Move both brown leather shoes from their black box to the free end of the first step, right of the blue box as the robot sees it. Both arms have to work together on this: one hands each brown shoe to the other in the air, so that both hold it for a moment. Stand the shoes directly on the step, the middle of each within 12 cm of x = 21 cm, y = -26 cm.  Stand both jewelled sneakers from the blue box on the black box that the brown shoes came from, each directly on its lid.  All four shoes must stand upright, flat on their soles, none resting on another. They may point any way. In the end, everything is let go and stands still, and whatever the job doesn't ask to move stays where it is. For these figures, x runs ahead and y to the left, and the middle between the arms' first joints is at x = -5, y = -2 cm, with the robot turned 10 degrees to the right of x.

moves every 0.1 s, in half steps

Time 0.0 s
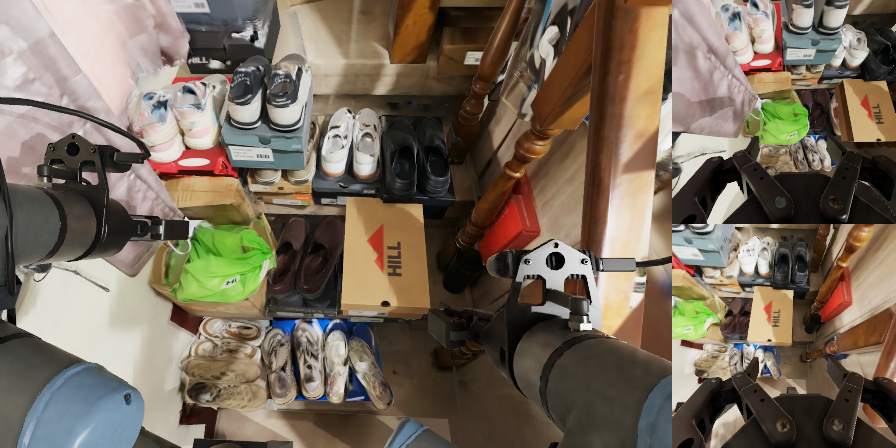C560 R547617285501586551600499500087 L430620318502588548600501494088

R500500500500538521488
R500500500501574544488
R500500500500602561489
R500502500500602561500
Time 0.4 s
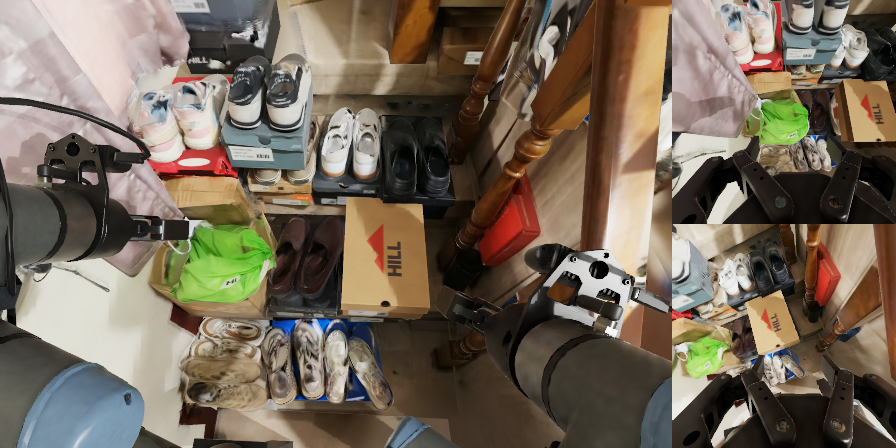C560 R547617285501586551591520465076 L430620318502588548600501494088

R498500499500602561500
R502500501500604561500
R500500500500602561500
R500500500501602559500
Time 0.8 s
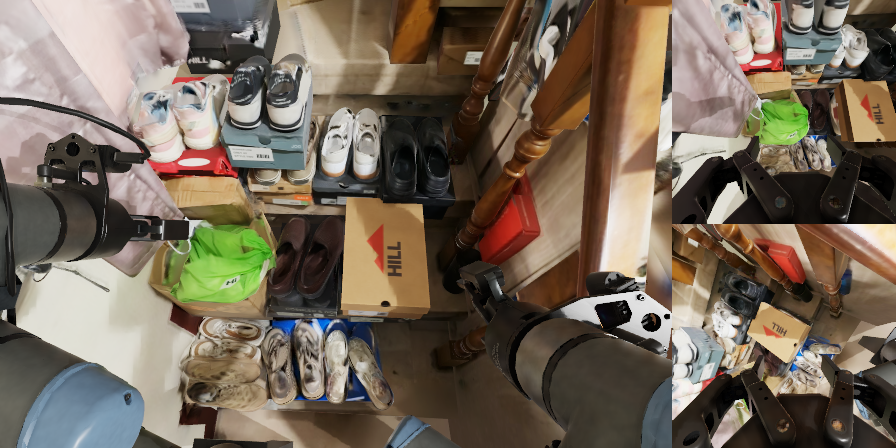C560 R547617285500586550530548418076 L430620318502588548600501494088

R500498500501602559500
R500498500501604559500
R500500500500602561500
R500500500502602561500
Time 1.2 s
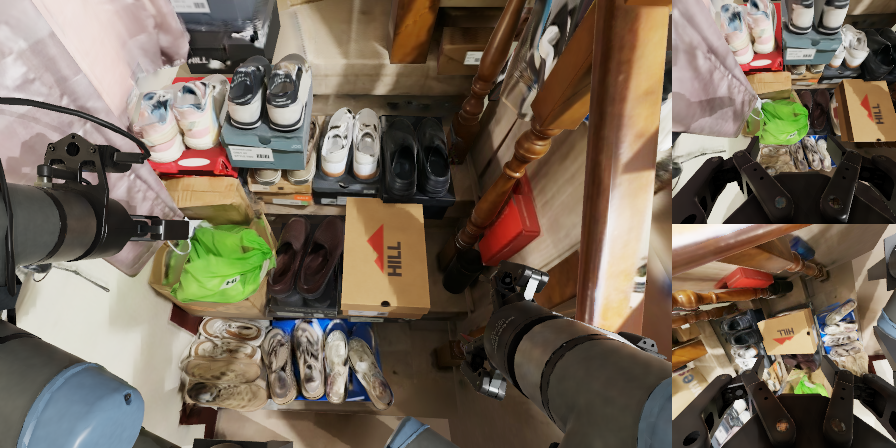C560 R547617285500586550457546422076 L430620318502588548600501494088

R500500500502602561500
R499498497501602559500
R499500497500602561500
R500500500500602561500
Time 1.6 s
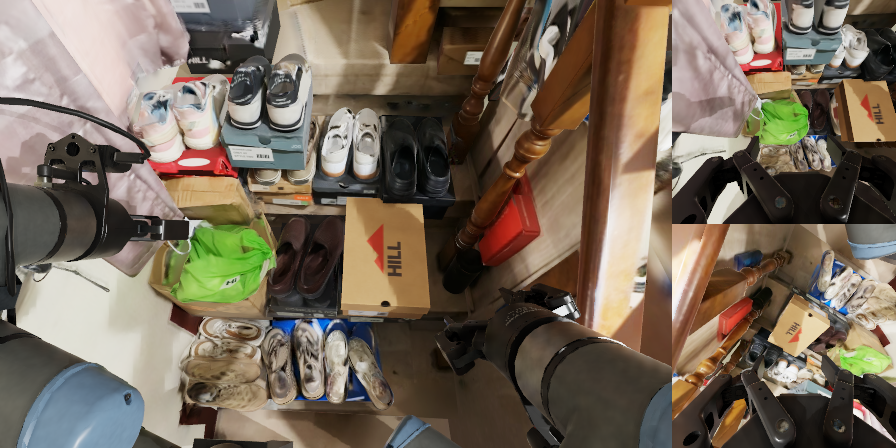C560 R547617285500586551407519469076 L430620318502588548600501494088

R500500500500566540500
R500500500499528516500
hold
hold
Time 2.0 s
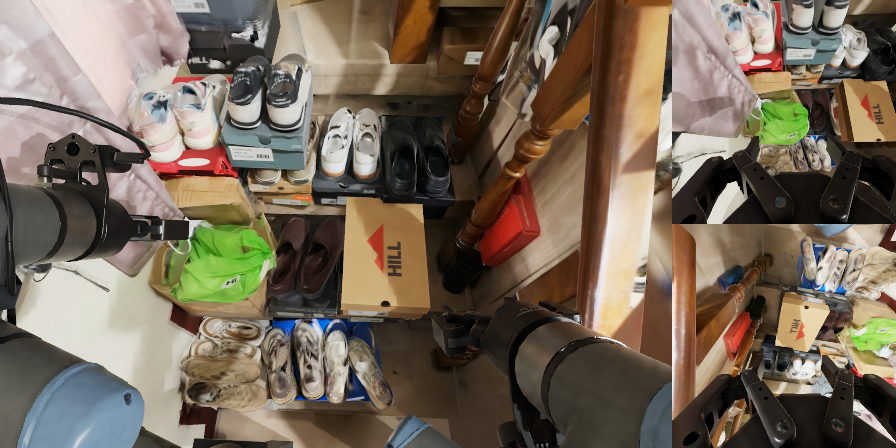C560 R547617285500586551401507488076 L430620318502588548600501494088

hold
hold
R499496504
R499492518497498501500
R495486538494498505500
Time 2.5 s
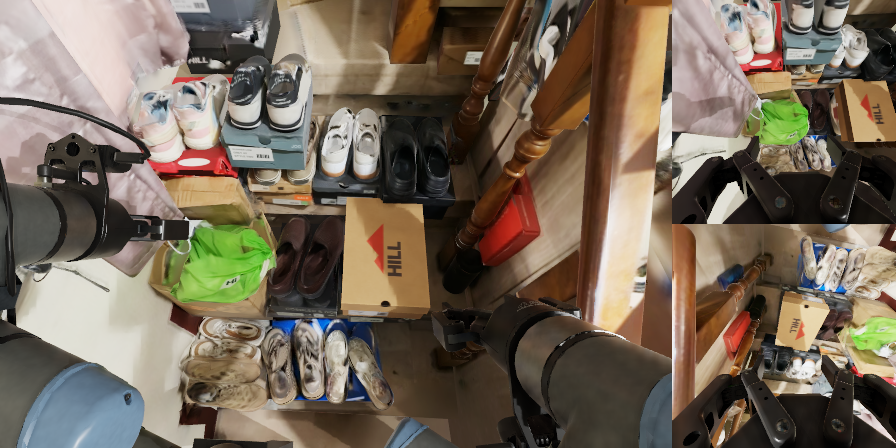C560 R546616286500587550401507488076 L430620318502588548600501494088

R489482564491498508500
R475484587488498511500
R456492610486496510500
R427506628484496510500
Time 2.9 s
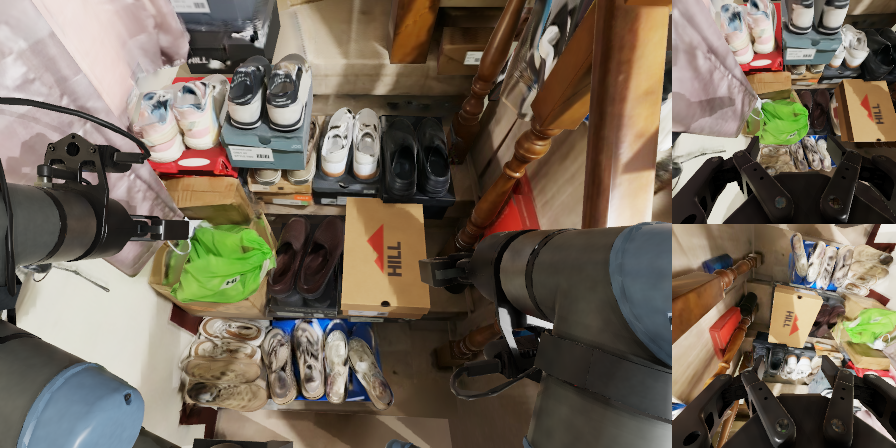C560 R541613303493590543401500486076 L430620318502588548600501494088

R394522639486496506500
R360540643486496504500
R327560633489496503500
R304576613489496503500
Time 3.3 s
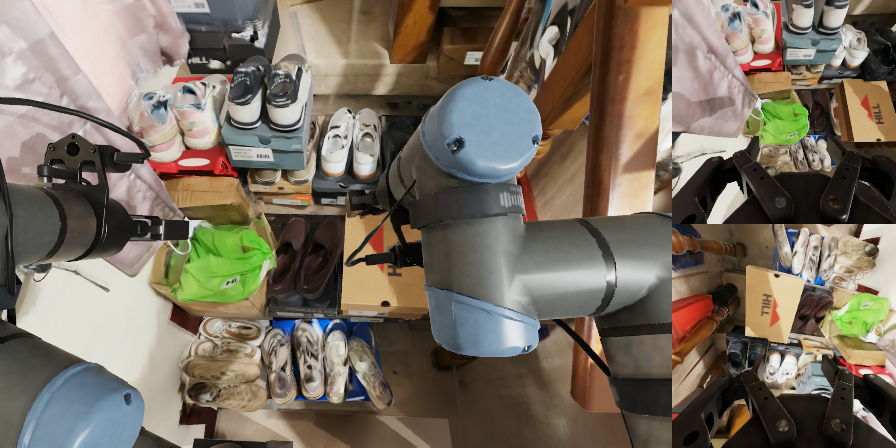C560 R515621327490593536401495484076 L430620318502588548600501494088

R293588587489498501500
R297592561492498500500
R317586536
R357572517496498499500
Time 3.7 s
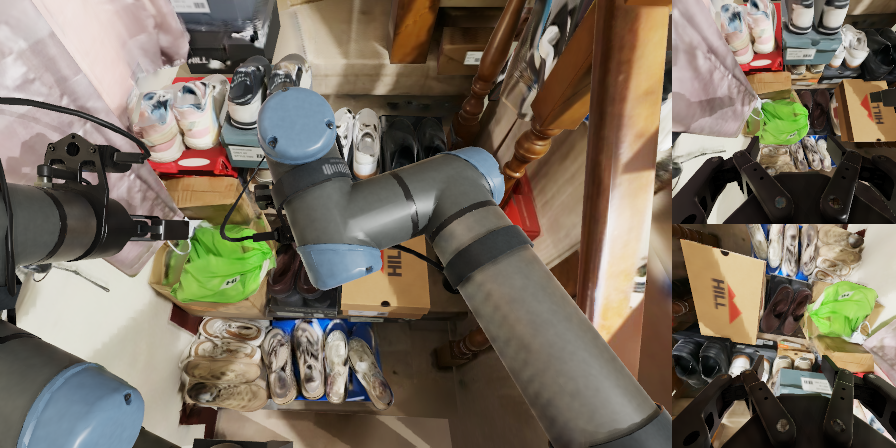C560 R483635338489594532402495483076 L430620318502588548600501494088

R408546505
R460522500
R490504499
hold
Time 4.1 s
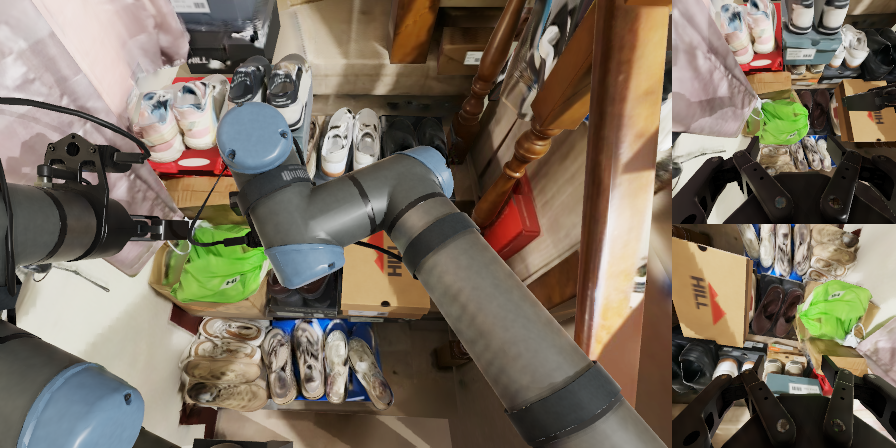C560 R472641338490595530402495482076 L430620318502588548600501494088

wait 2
R500522513498502499500
R500586540492512498500
R502676574484524497500
R512762591478534497500
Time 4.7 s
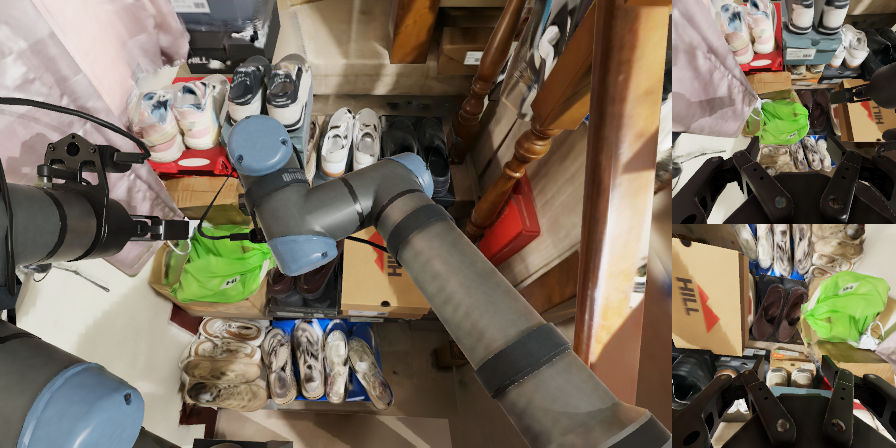C560 R472660347493596526400495492076 L430620318502588548600501494088

R512690562484524499500
R523714549482528497500
R535738536480532496500
R533716529483528495500
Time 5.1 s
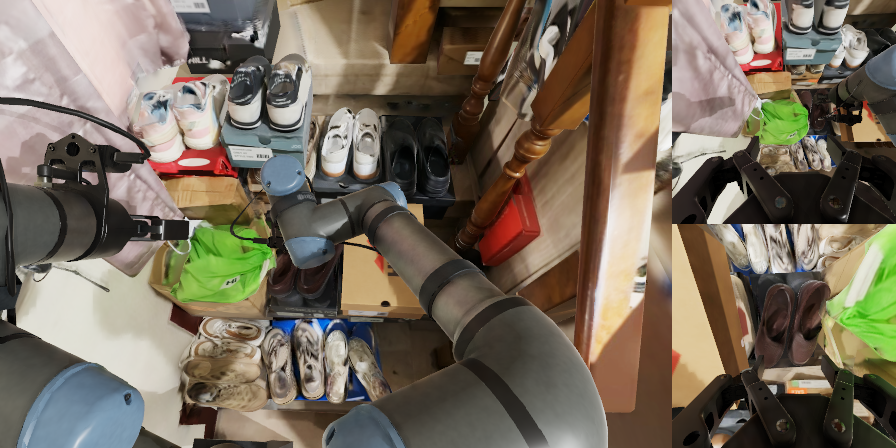C560 R476702356499599515401498511076 L430620318502588548600501494088

R537690509484524497500
R535664496487522496500
R538668493487522496500
R517578493494510498500
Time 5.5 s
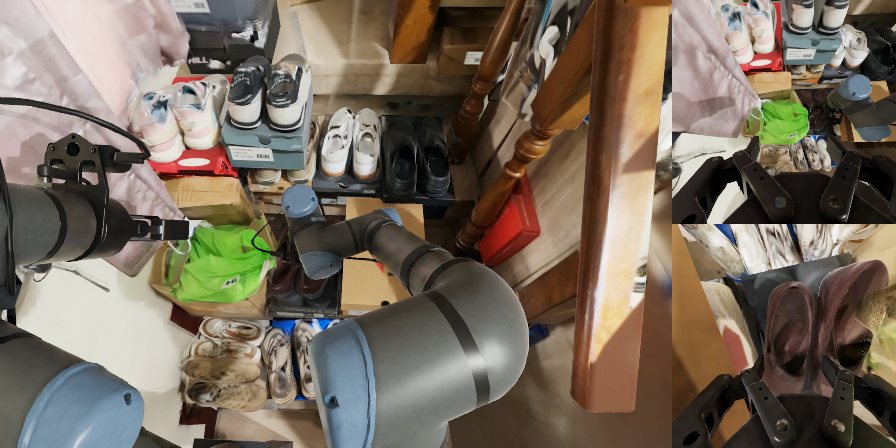C560 R482730356503600507403501524076 L430620318502588548600501494088

R505522497
hold
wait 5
R500536506
R502606515499502502500
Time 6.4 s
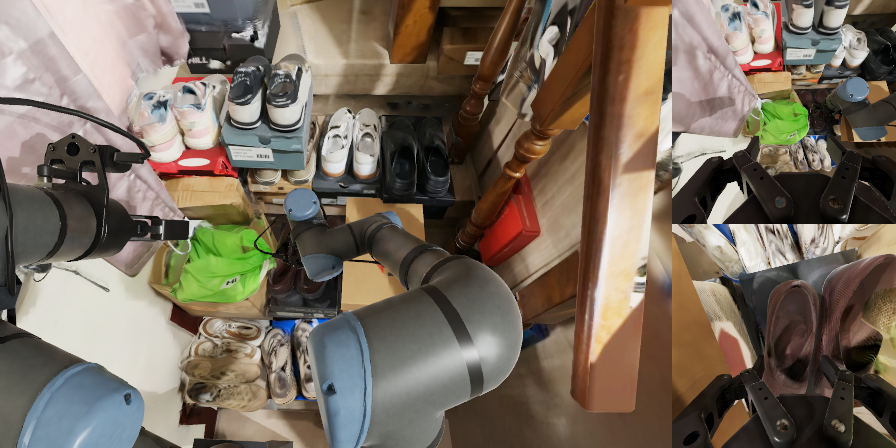C560 R482735357502600506403501524076 L430620318502588548600501494088

R504636516
R503590511
R501526504
hold
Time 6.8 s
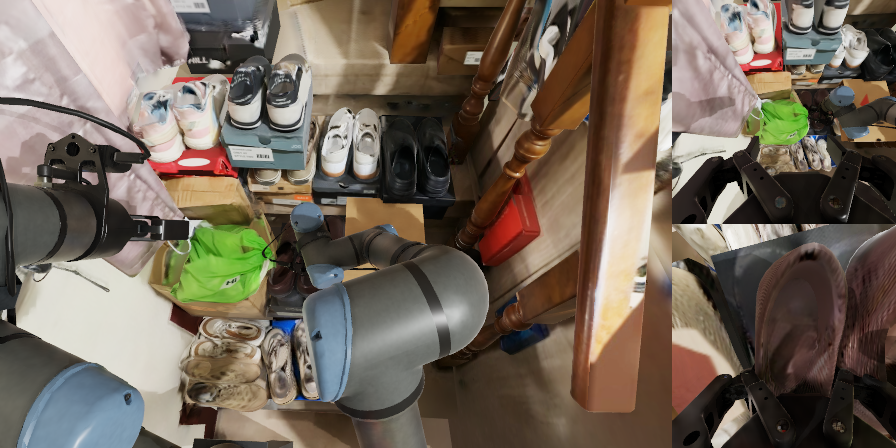C560 R483750358502600506403500525076 L430620318502588548600501494088

hold
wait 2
R499498502502502501460 L500500500500464481500
R499498502502502501460 L500500500499430462500
R500496500502502501460 L500500500498402447500
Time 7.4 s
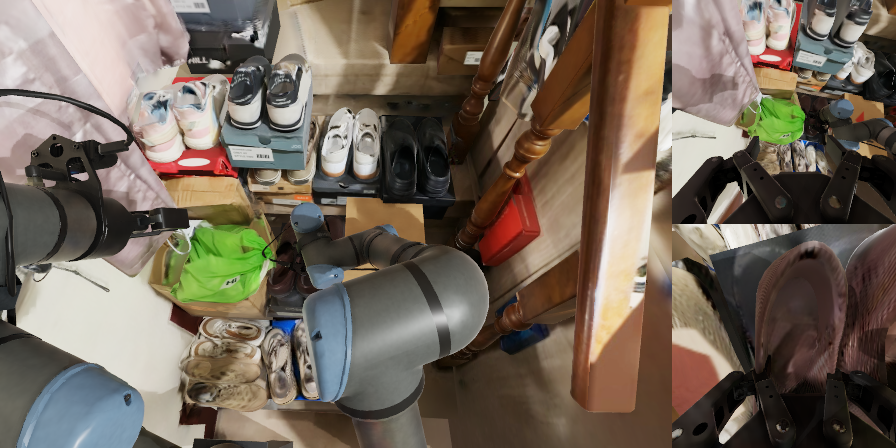C560 R483750358502600507403500526057 L430620318502588548597487521088

R498496499500500500460 L500500500498404447500
R498498499500500500460 L500500500498402447500
R498498499500500500460 L500500500498404447500
R500498500500500500460 L500500500498404447500
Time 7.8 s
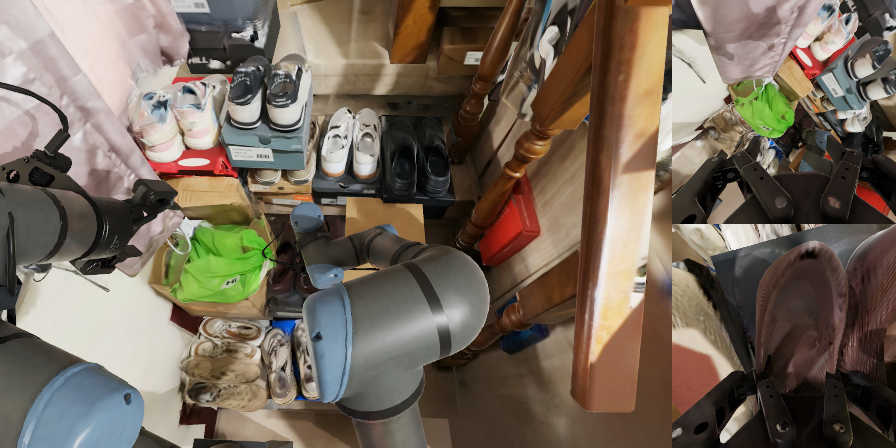C560 R483750358502600506403500526056 L430620318502588548558460571088

L500498500498404447500
L500498500499402448500
L500500500498402447500
L500500500500438466500
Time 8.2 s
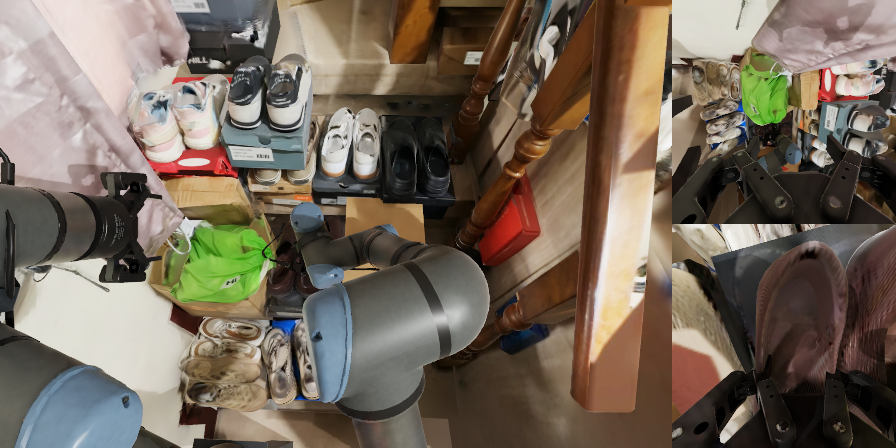C560 R483750358502600506403500526056 L430620318502588548494452588088

L500500500500474485500
hold
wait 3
R500494500
R498486499
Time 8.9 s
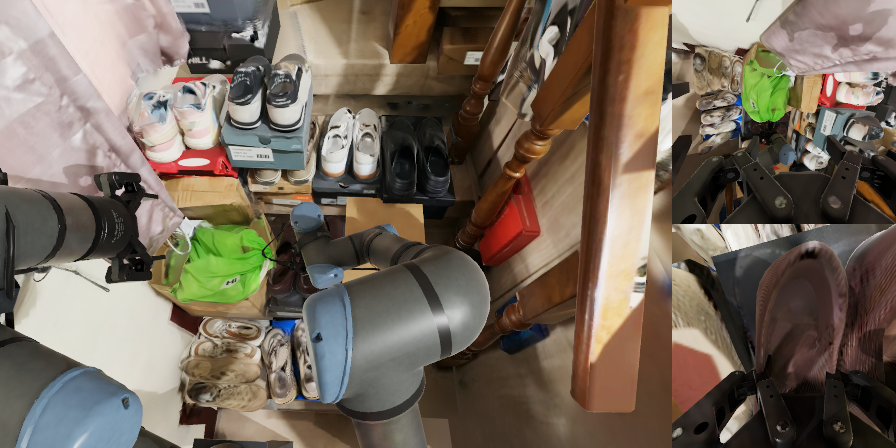C560 R483749358502600506403500526056 L430620318502588548488452587087

R499482489
R498482479
R499484470
R499486470
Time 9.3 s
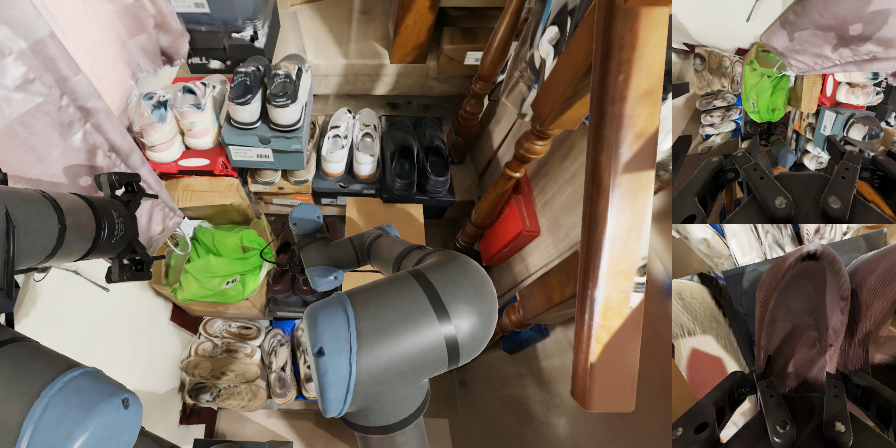C560 R483746355502600506403500526056 L430620318502588548488452587087

R499486470
R498490479
R489450474497484503490
R482412469496468505490
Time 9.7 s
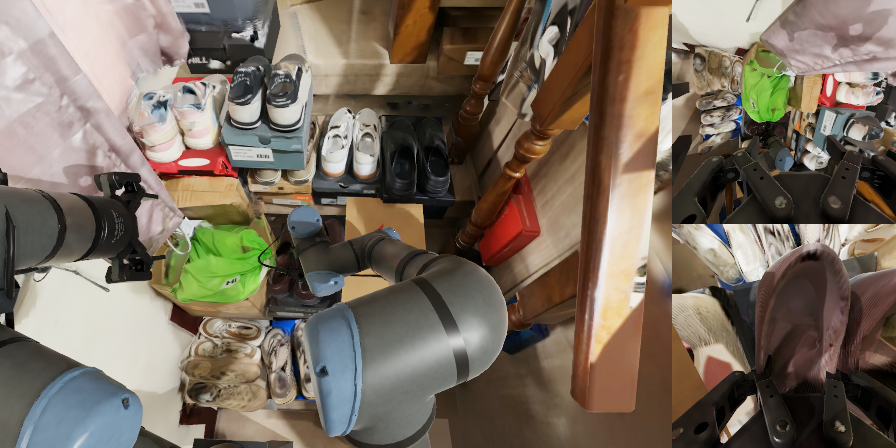C560 R482740350501600506402499521056 L430620318502588548488452587087

R478378456494456506490
R481380452492456506490
R490384445491456503490
R495386440493456502490
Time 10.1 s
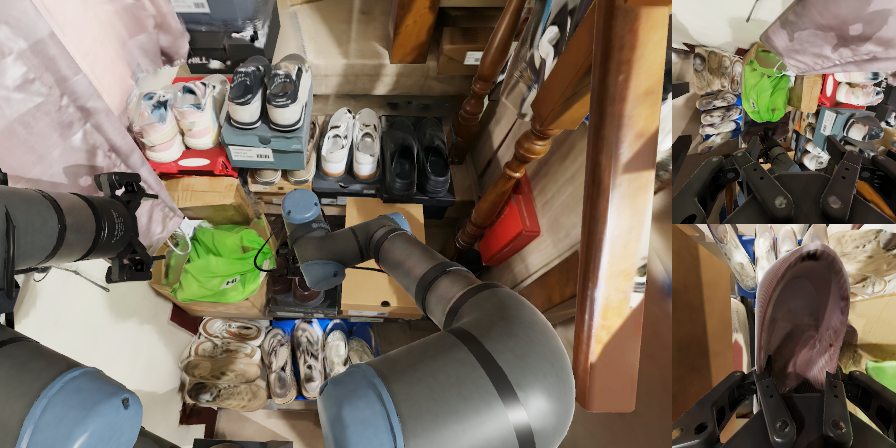C560 R479718342496600500400496494056 L430620318502588548488452587087

R508394433494456500490
R518398428494456500490
R531414432496454499490
R538424437499456497490
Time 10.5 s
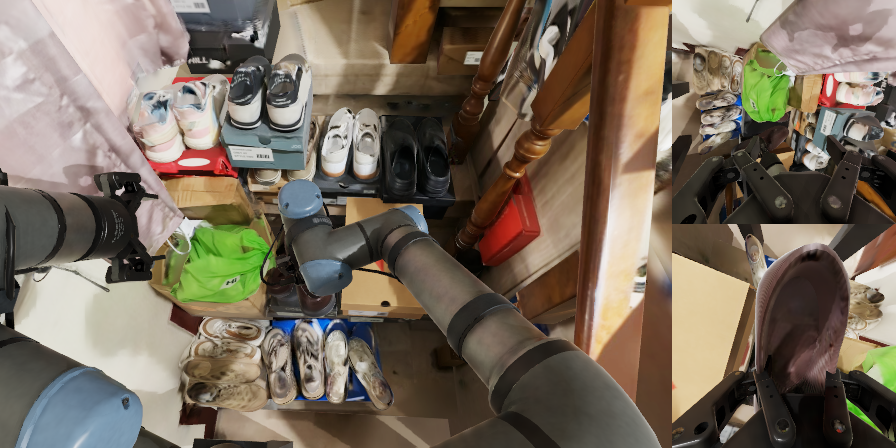C560 R482700330497600497406496466056 L430620318502588548488452587087

R544442447501456498490
R543450455501456498490
R544460465501454498490
R543464469501454498490
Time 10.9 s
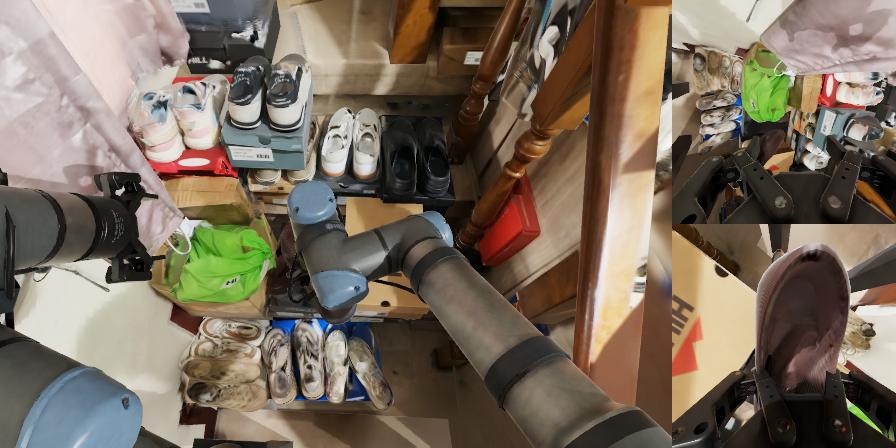C560 R489692322499600497417497444056 L430620318502588548488452587087

R541468475500456500490
R540472479502456501490
R539474483502456501490
R536476484502454501490
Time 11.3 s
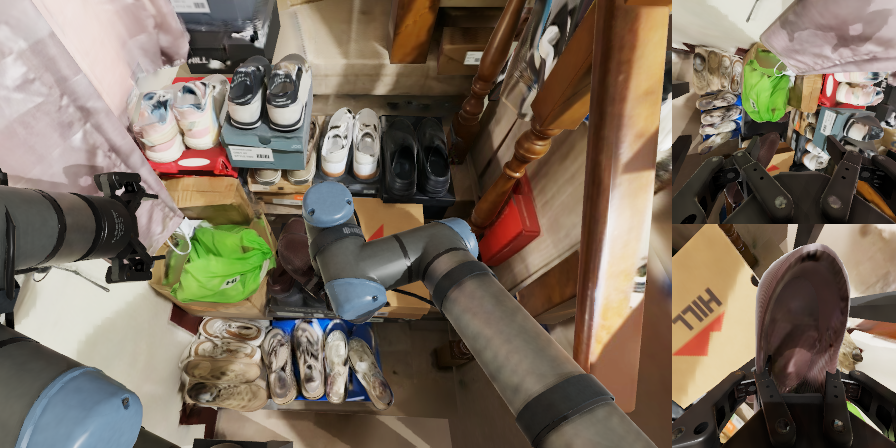C560 R497685318499600498439498421056 L430620318502588548488452587087

R536476486499454502490
R535478488499456502490
R535478488499456502490
R533480489500456500490
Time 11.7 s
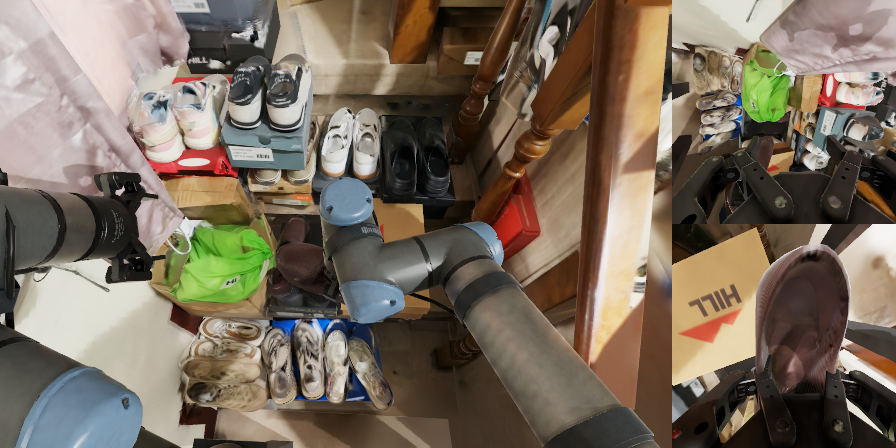C560 R503681316499600498463498407056 L430620318502588548488452587087

R530480490499454502490
R530480492499456502490
R530480492499456502490
R530480492497456501490
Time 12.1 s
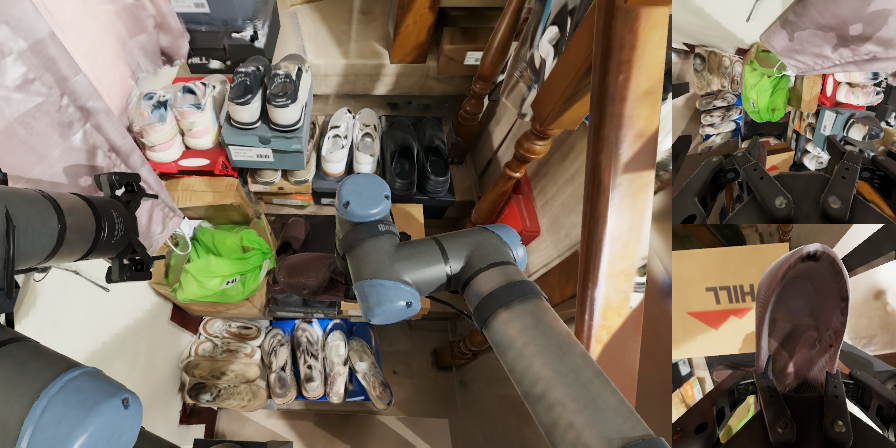C560 R509677315499600497491497400056 L430620318502588548488452587087

R530482492497454501490
R531482495497454501490
R518488497500472500490
R509496499500488500490
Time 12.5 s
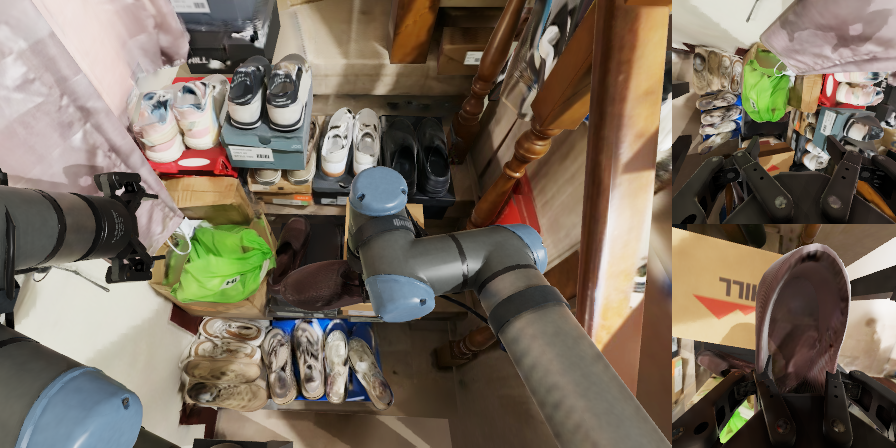C560 R513674314499600496514496401056 L430620318502588548488452587087

hold
hold
hold
hold
L531516508494502494500
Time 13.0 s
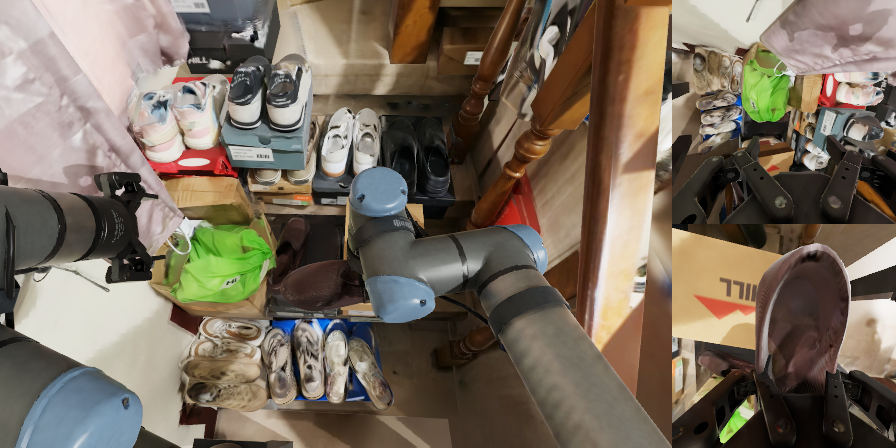C560 R513674314499600496514497401056 L430620318502588548488452587087

L607554520481506480500
L706604526463510465500
L774640507446510458500
L690598494460506473500
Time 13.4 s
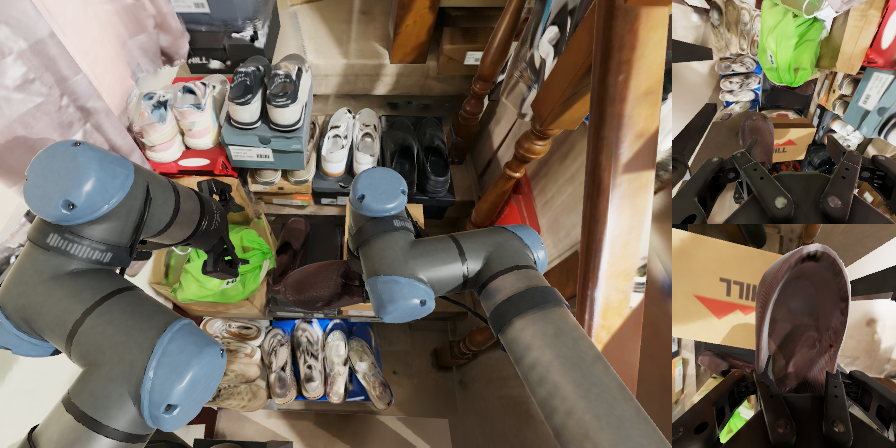C560 R513674314499600496514497401056 L465638320522594526485476596087

L681594468456504478500
L666586451457504483500
L672590444455504484500
L576542469479502494500
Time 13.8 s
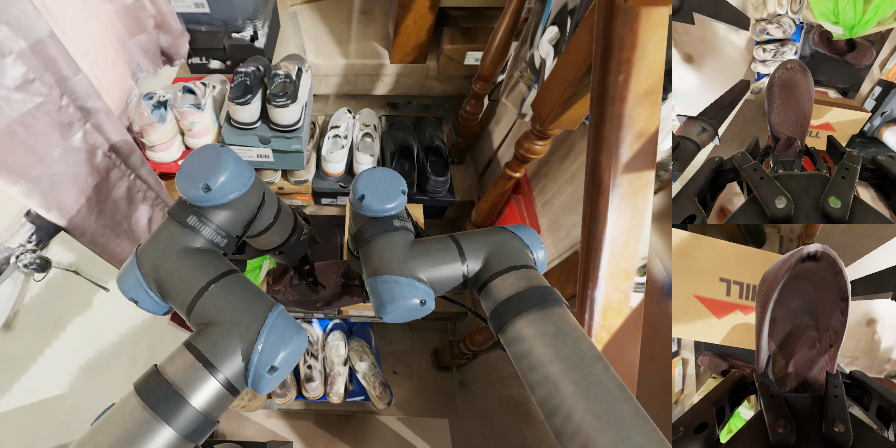C560 R513674314499600496514496401056 L493652313532595502486502599087

L519510493
hold
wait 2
R494480500
R485460500
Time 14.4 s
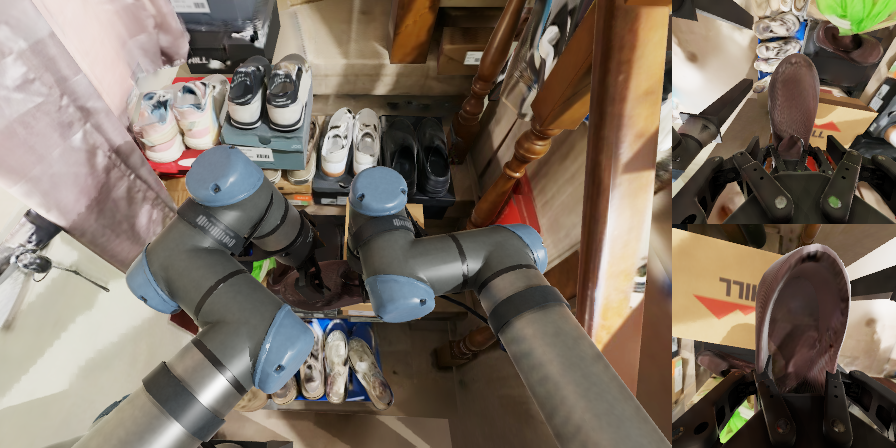C560 R513673314499600496514496401056 L494653312532595501487503599087

R479444500
R479442500
R481442500
R481442500
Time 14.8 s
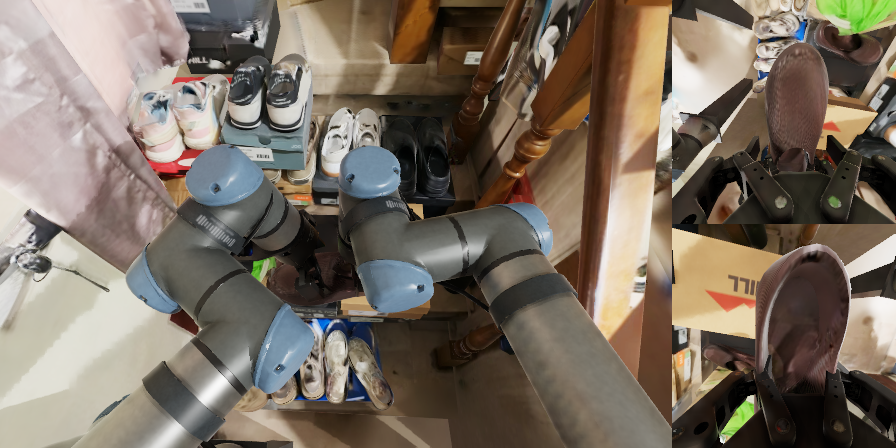C560 R509663314499600496514496401056 L494653312532595501487503599087

R488462498
R494480498
R499496497
hold
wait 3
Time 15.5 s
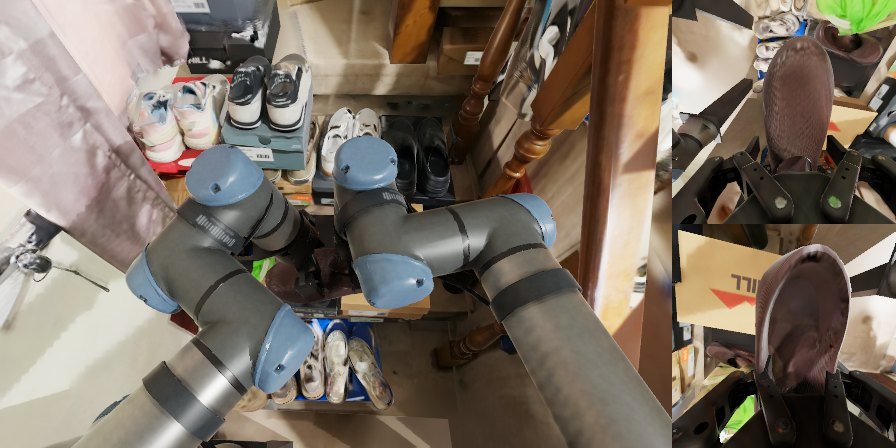C560 R508660314499600496514496401056 L494653312532595501487503599087

L500500500500500500460
L500500500500500500460
L500500500500500500460
L500498500500500500460
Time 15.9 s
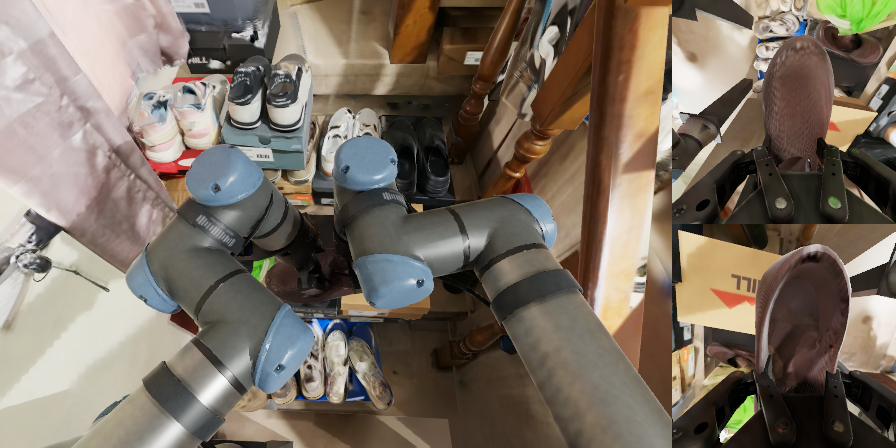C560 R508659314499600496514496401056 L494653312532595501487503599052

L500498500500500500460
L500498500500500500460
L500500500500500500460
L500500500500500500460
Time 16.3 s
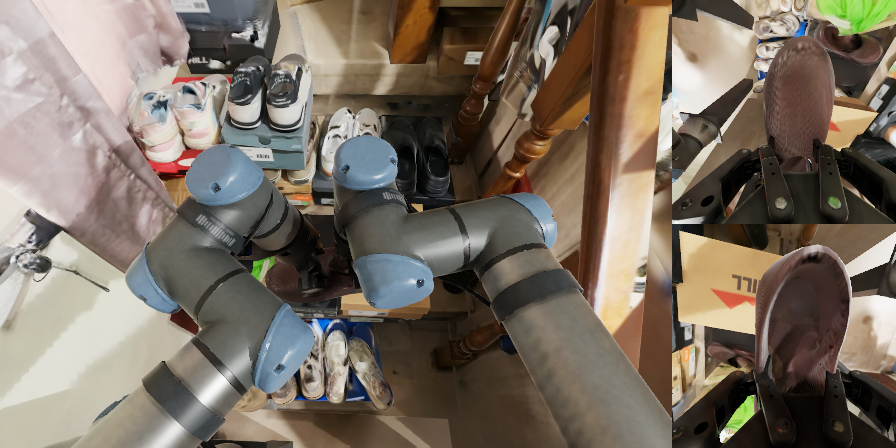C560 R508659314499600496514497401056 L494653312532595501487503599047

R500500500500500500522
R500500500500500500522
R500500500500500500522
R500500500500500500515
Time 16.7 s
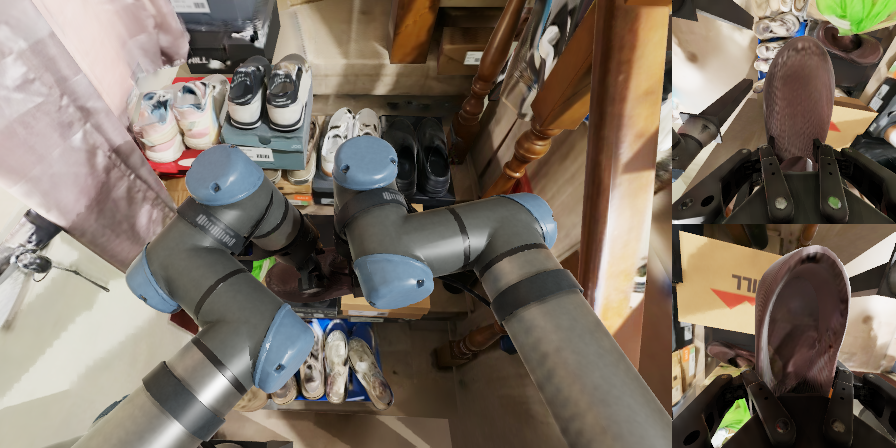C560 R508659314499600496514497401077 L494653312532595501487503599047

R501456503
R501412503
R501380517503494497500
R501386530505488491500
